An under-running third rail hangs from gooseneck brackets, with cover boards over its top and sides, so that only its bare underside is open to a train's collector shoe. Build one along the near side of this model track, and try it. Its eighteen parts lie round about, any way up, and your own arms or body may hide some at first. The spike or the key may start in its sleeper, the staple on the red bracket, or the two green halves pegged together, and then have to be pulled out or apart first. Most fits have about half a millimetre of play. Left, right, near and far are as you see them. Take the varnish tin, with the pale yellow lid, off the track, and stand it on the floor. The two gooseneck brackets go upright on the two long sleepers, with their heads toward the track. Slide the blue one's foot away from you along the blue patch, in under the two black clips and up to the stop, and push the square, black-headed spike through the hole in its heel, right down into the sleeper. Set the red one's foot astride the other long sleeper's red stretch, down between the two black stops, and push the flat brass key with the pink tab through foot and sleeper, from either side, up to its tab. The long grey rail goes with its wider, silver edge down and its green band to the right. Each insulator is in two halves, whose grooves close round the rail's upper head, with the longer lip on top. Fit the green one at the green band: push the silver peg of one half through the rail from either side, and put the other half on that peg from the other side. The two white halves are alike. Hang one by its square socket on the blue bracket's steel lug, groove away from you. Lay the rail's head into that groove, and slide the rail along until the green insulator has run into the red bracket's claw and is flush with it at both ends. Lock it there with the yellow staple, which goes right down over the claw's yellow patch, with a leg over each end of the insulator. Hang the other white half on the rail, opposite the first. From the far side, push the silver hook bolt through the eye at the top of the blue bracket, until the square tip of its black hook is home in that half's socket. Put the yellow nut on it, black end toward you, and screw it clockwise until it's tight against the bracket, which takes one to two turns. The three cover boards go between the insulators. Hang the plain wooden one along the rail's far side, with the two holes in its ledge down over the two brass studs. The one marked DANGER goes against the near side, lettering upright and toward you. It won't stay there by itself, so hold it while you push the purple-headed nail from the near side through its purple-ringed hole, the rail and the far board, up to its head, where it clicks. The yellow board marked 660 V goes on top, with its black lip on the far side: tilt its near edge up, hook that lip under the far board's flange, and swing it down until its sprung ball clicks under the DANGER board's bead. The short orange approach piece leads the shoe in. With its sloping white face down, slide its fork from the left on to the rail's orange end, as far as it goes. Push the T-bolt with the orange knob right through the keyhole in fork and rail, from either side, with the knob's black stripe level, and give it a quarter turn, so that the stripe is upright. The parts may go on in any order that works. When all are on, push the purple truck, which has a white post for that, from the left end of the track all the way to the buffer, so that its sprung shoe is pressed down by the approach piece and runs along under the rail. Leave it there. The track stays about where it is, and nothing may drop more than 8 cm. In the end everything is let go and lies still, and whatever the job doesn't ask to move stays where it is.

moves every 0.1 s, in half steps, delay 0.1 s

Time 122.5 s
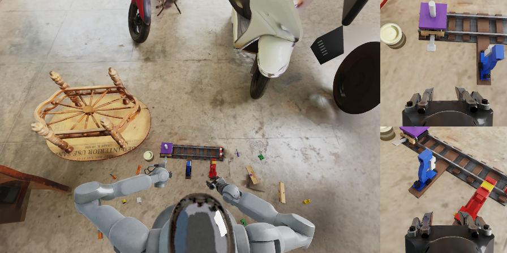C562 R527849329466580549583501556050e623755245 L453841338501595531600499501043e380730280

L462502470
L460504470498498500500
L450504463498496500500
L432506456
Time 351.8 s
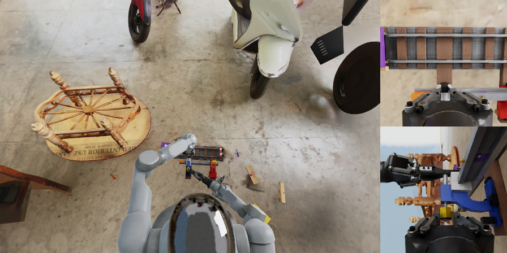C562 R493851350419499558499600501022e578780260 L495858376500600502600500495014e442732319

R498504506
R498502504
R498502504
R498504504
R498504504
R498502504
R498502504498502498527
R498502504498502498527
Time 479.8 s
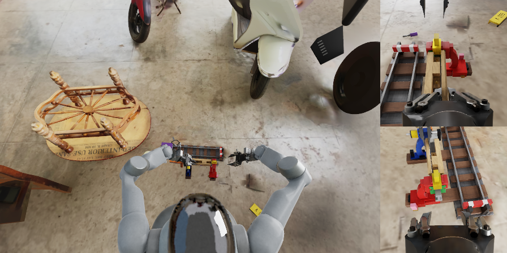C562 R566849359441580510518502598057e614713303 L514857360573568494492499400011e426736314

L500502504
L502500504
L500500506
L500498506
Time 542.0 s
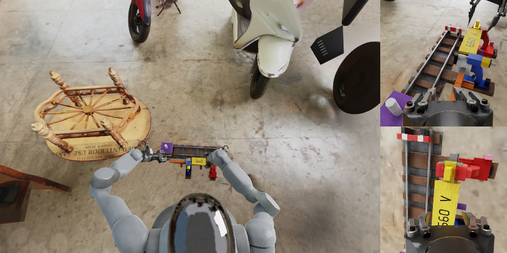C562 R525846365480595525511528405064e595770270 L464848376573564526535498406033e393732296

R542478494513466487500 L436508537502466496500
R548480495515468485500 L442508535502466498500
R544480496515466487500 L444508533500468500500
R544484494513466487500 L450508531498468500500
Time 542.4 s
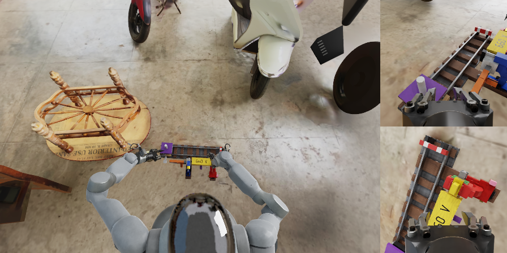C562 R532842364481593531536536414064e604765268 L451849385565562544557498418033e390734292

R548486493513466485500 L448508533500468500500e487514473
R546484496515466485500 L471506516500482500500e491514478
R546486496515466487500e539474480 L490502503
R544490496513466487500e537476478
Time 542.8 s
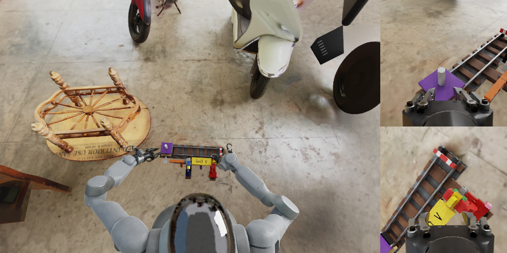C562 R539839362481592536560539431064e613760265 L444850389558562553568498427033e388735289

R546492494513468487500
R546492496515466485500
R546498492513466485500
R544500492511466485500
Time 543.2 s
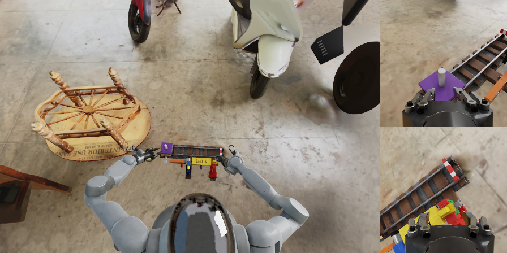C562 R547838361480589540579539452064e620754262 L444850389558562553568498427033e388735289

R546500494513466485500
R546502494513468487500
R546506492513468487500
R548510489513466485500
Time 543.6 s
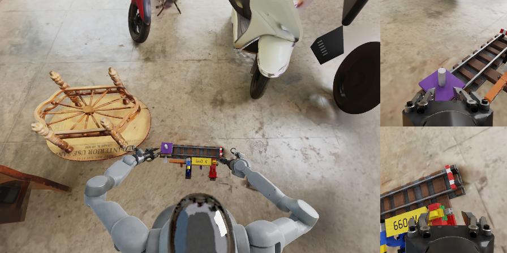C562 R554838360478587545591535477064e626747259 L444850389558562553568498427033e388735289

R548512489513466485500
R548514489511468485500
R550516491511468485500
R548516493513466485500
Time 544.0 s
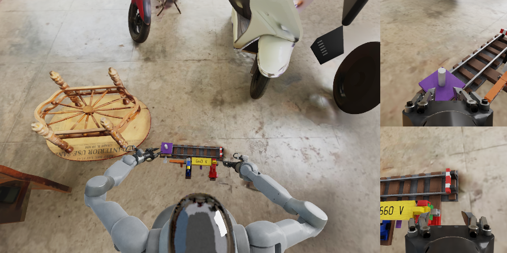C562 R561840357474584547596527505064e631740256 L444850389558562553568498427033e388735289

R550518491513468485500
R548520491511468485500e518462501
R548518493513468485500e516464503
R548518493511470487500
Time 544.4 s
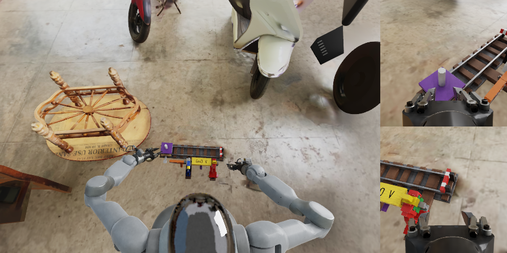C562 R569843356470582549594515531064e634734255 L444850389558562553568498427033e388735289

R539520488507474490500
R534512498510480491500
R520506499506490496500
R516506499504492496500
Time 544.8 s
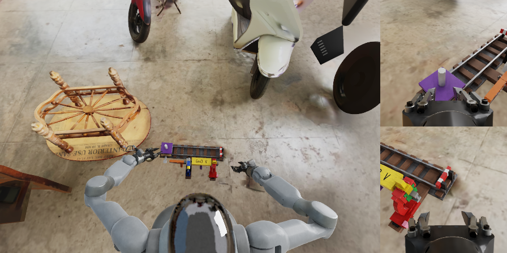C562 R576847353468581549589508545064e636731255 L444850389558562553568498427033e388735289

R512504501504490496500
R516506499504490494500
R518504501506490496500
R516504499506490496500
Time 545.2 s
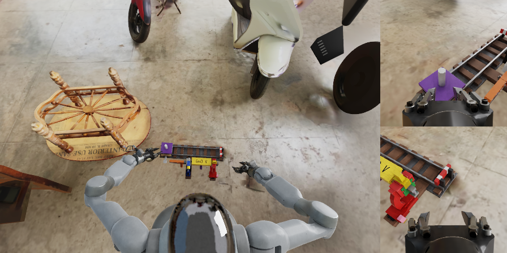C562 R577848353466581549585504552064e636731255 L444850389558562553568498427033e388735289

R518506499504490494500
R508502502502494498500
R504500504
hold
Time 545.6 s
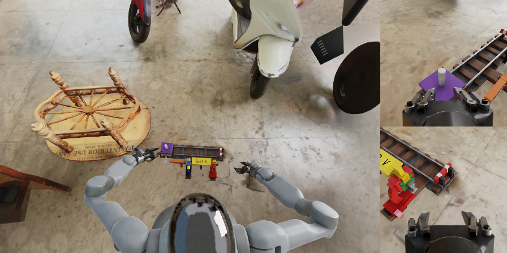C562 R580849352466581548583502556064e636730255 L444850389558562553568498427033e389735289

hold
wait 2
L519508517
L534514530
L538512532
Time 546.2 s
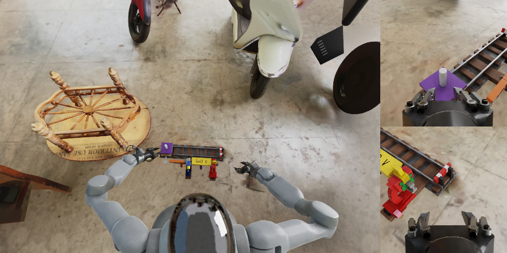C562 R580849352466581548583502556064e636730255 L448852392558562552568498427033e391737290

L521514525
L511518521
L515518517
L513514511
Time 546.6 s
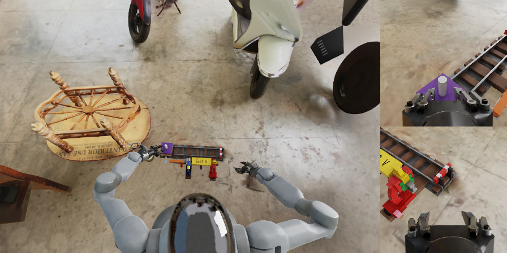C562 R580849353466580548583502556064e636730255 L452855396558562552568498426033e397740294

L504506508
L504506506
L510508505
L514510505
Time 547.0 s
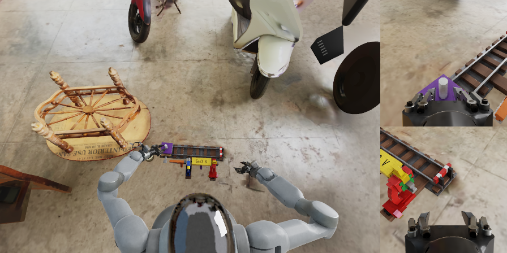C562 R580849353466580548583502556064e636730255 L453856398558562553568499427033e400742295

L512510505
L510508505
L506506504
hold
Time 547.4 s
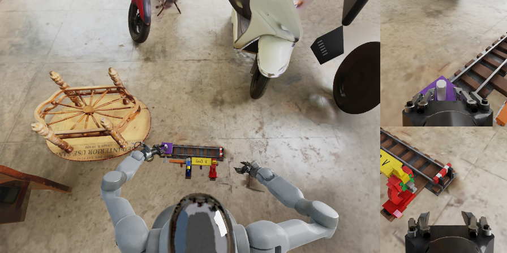C562 R580849353466580548583502556064e636730255 L455857399558562552568498427033e402743296

hold
hold
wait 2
L508500500
L512500497
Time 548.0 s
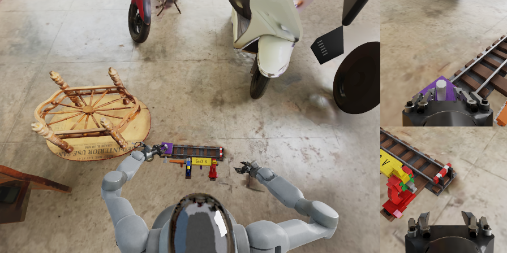C562 R580849353466580548583501556064e636730255 L455857399558562553568499427033e402744296

L516500497
L516500497
L518500497
L520500497
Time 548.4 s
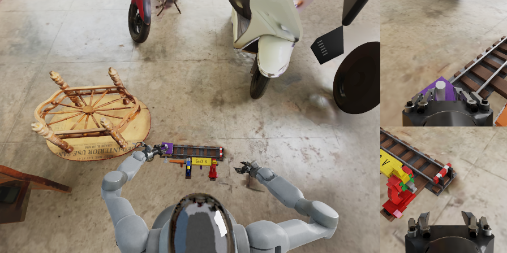C562 R580849353466580548583501556064e636730255 L457858399558562553569499427034e402744296

L524498497
L524498495
L522498495
L522500495
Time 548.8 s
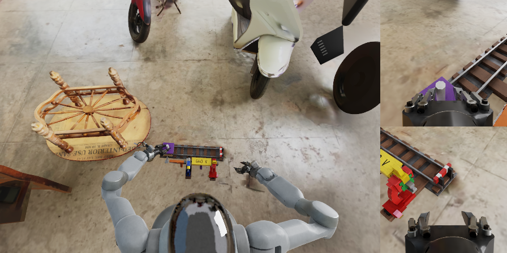C562 R580849353466580548583501556064e636730255 L460857399558562553569499427034e403744296

L522500495
L522500495
L524500495
L524500495
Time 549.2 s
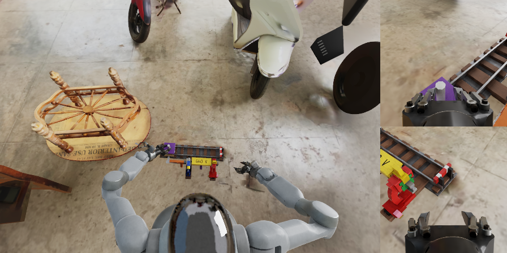C562 R580849353466580548583501556064e636730255 L462857399557562553569499428034e403744297

L524500495
L522500495
L522500495
L522500495
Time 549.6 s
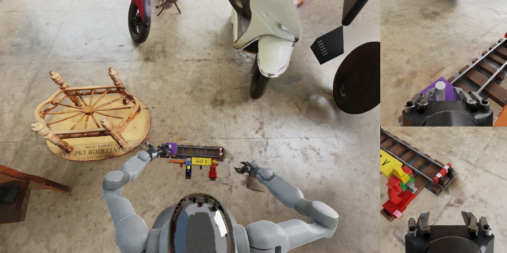C562 R580849353466580548583501556064e636730255 L465857398557562553569499427034e403744297

L522500495
L524500495
L522500495
L522500495
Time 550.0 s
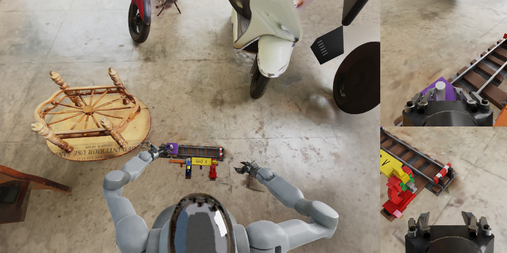C562 R580849353466580548583501556064e636730255 L468857398558562553569499427034e404744297

L522500495
L522500495
L522500495
L522500495
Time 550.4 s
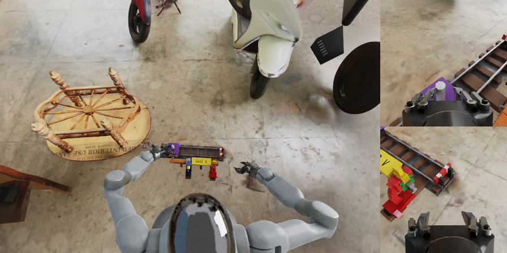C562 R580849353466580548583501556064e636730255 L470857398558562553569499427034e405744298

L522500495
L524500495
L524500495
L524500495e504508496
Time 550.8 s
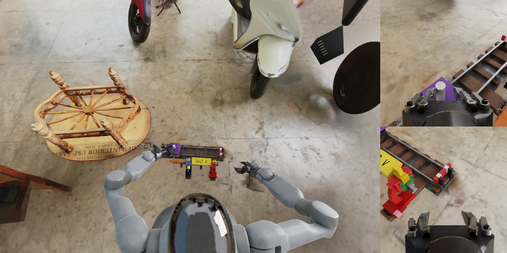C562 R580849353466580548583501556064e636730255 L473857398557562553569499428034e405745298

L524500495e504510494
L524500495
L524500495
L524500493
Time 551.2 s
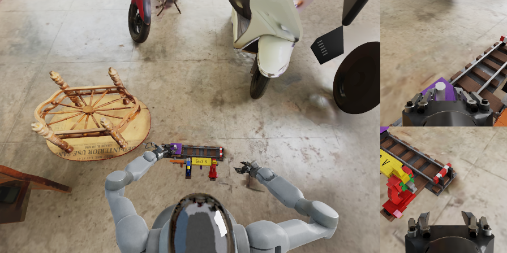C562 R580849353466580548583501556064e636730255 L475857398557562553569499427034e406746297

L524500493
L524500493
L520500493
L514500493
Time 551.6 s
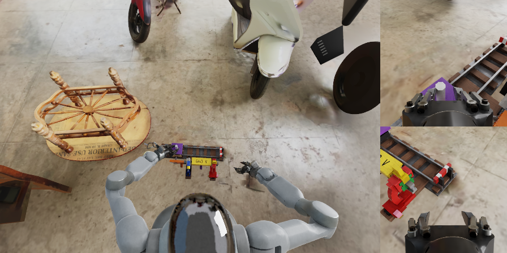C562 R580849353466580548583501556064e636730255 L477857398557562553569499427034e406746297

L512500493
L512500493
L510500495
L508500496
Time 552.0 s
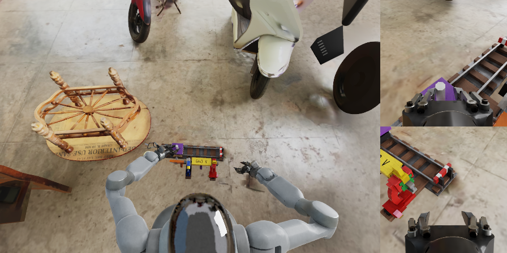C562 R580849353466580548583501556064e636730255 L478857398558562553569499427035e406746298

L506500496
L504500496
L504502496
L530502494
L554502493
L574500490
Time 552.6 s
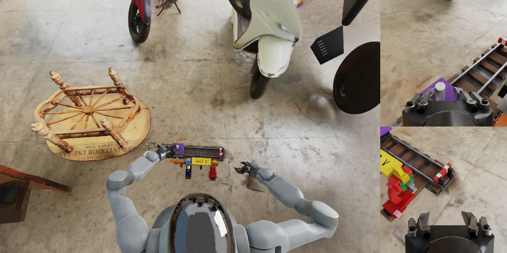C562 R580849353466580548583501556064e636730255 L482857397557562553569499427035e408746298

L572500490
L568500490
L568500490
L568500490
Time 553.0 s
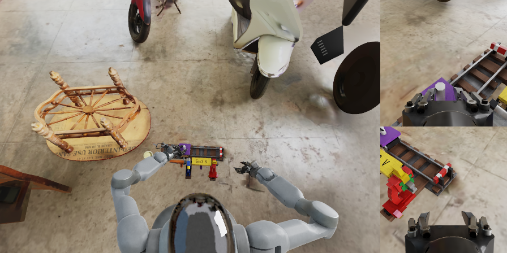C562 R580849353466580548583501556064e636730255 L496857396557562553569499427035e413749300

L568500490e528522499
L568500490e530522496
L568500492
L568500490
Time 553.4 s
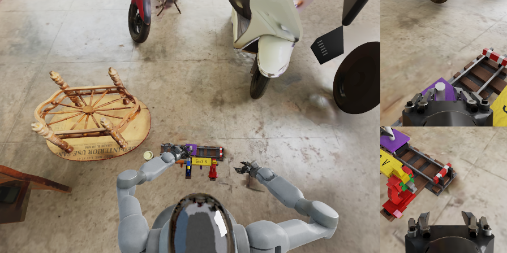C562 R580849353466580548583501556064e636730255 L509857395558562553568499427035e419752300

L566500493
L564502493
L564502493
L564502493
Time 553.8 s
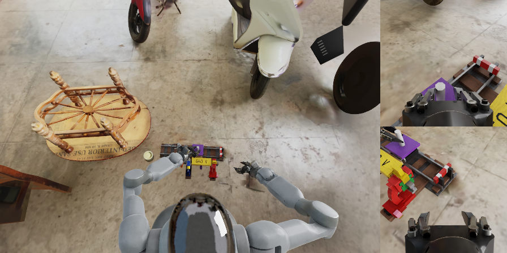C562 R580849353466580548583501556064e636730255 L522857394558562553568499427035e427754302

L564502493
L564502493e544520494
L564502493e546520492
L538502496
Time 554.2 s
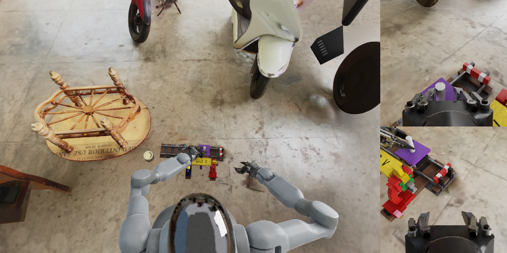C562 R580849353466580548583501556064e636730255 L535857393558562553568499427035e435756302

L532502496
L530504498
L536502496
L522502497
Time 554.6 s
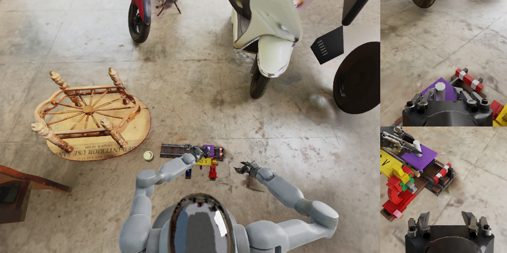C562 R580849353466580548583501556064e636730255 L542857392558562553568499427035e440758302

L518504497
L518504497
L518502497
L516502497
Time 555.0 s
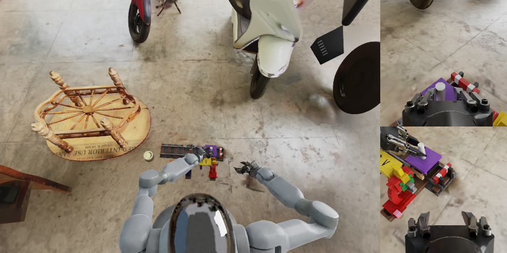C562 R580849353466580548583501556064e636730255 L545857392558562553568499427035e444758302

L516502497
L516502497
L516502497
L512502497
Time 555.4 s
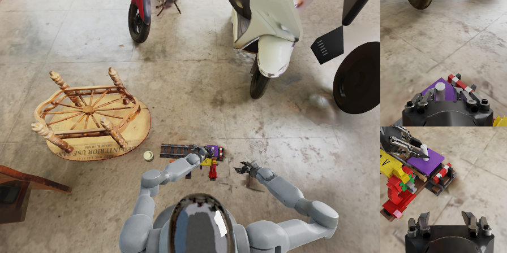C562 R580849353466580548583501556064e636730255 L548857392558562553568499427035e446758302

L506502498
hold
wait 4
L502502500
L504502500
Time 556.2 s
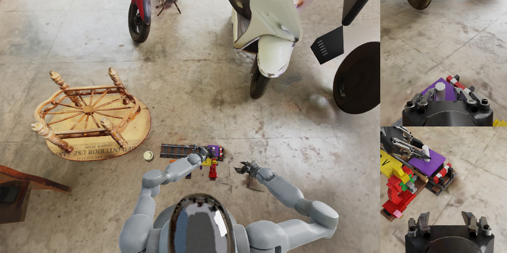C562 R580849353466580548583501556064e636730255 L549857392558562553568499427035e447758302

L506502500
L504502500
L504502500
L504502500
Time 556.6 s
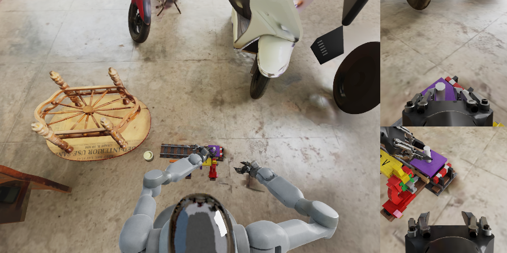C562 R580849353466580548583501556064e636730255 L551857392558562553568499427035e449758302

L504502500
L504502500
L504502500
L504502500
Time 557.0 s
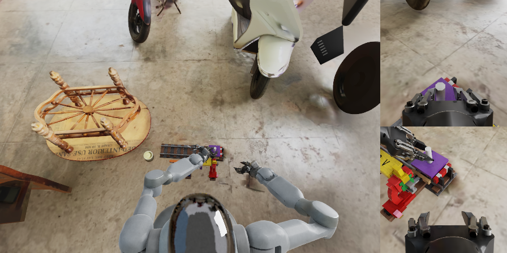C562 R580849353466580548583501556064e636730255 L552857392558562553568498427035e450758302

hold
hold
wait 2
L490500499
L482496497
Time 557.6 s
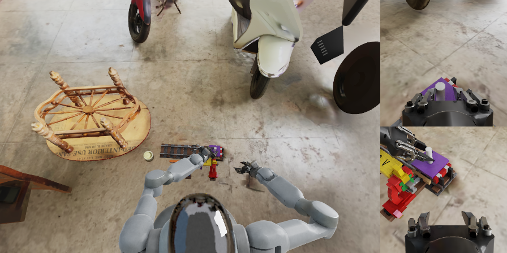C562 R580849353466580548583501556064e636730255 L552857391558562553568498427035e448758302

L467476480
L454456468
L454442462
L460436460
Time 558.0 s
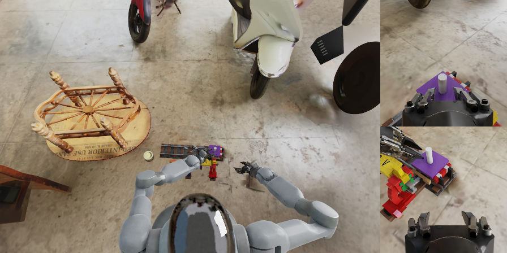C562 R580849353466580548583501556064e636730255 L543852385557563552568498427034e436758301

L481456479
L494480498e484502493
L496492508e498504494
L492498508
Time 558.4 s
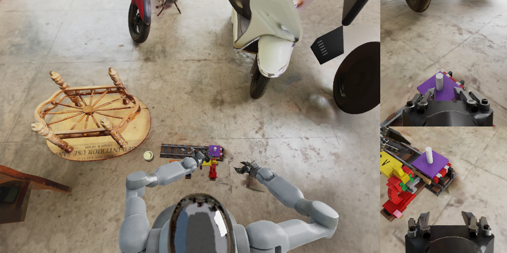C562 R580849353466580548583501556064e636730255 L542846381559562552568498426034e428756300

L491498511
L491498511
L492498508
L492498508
L492498508
L494498506
L494498506
L498498504
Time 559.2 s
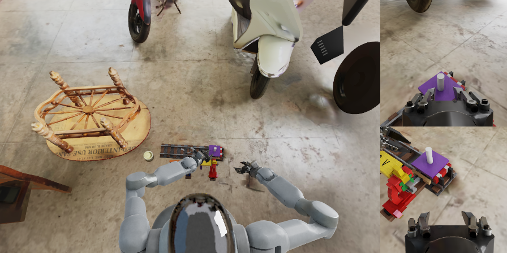C562 R580849353466580548583501556064e636730255 L541846382558562552568498427034e427757299

hold
hold
hold
hold
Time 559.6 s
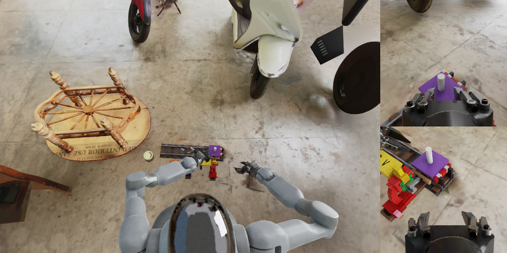C562 R580849353466580548583501556064e636730255 L541846382558562552568498427034e427757299

hold
hold
hold
hold
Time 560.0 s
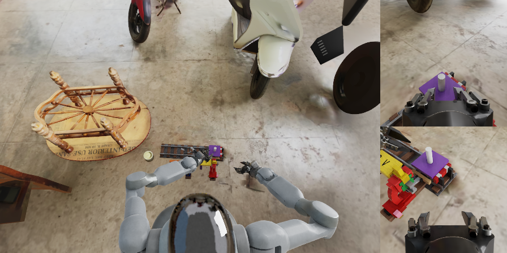C562 R580849353466580548583501556064e636730255 L541846382558562553568498427034e427757299

hold
hold
hold
hold
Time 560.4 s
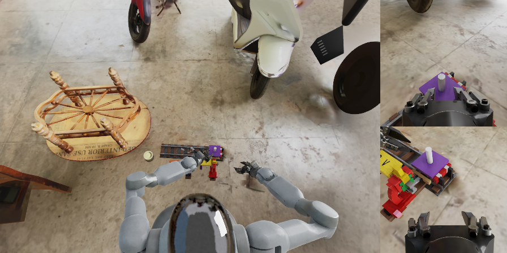C562 R580849353466580548583501556064e636730255 L541846382558562553568498427034e427757299

done
